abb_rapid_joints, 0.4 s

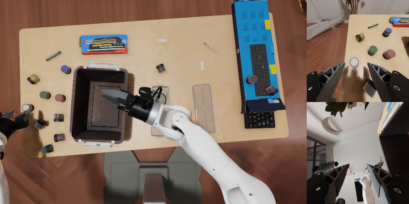R joints -45 -71 27 -71 150 26 5, 518 168 250, 37 92 8, -21 17 -96, 49. L joints 85 -41 -100 -72 -27 50 -26, 474 546 80, 61 4 -80, 6 -100 0, 55. Camera 444 18 875, 9 -1 -100, 0 -100 1
T_ROB_R: MoveAbsJ [-45.3,-71.3,26.9,-70.8,150.2,25.5,5.1], vmax, fine, tool0;
T_ROB_R: g_MoveTo 49.1;
T_ROB_L: MoveAbsJ [84.7,-40.6,-99.8,-72.2,-26.7,50.3,-25.9], vmax, fine, tool0;
T_ROB_L: g_MoveTo 55.0;

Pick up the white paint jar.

T_ROB_R: MoveAbsJ [-45.4,-71.1,27.1,-71.0,150.5,25.6,4.8], vmax, fine, tool0;
T_ROB_R: g_MoveTo 50.1;
T_ROB_L: MoveAbsJ [84.3,-40.7,-99.1,-71.3,-26.8,49.5,-25.7], vmax, fine, tool0;
T_ROB_L: g_MoveTo 53.8;
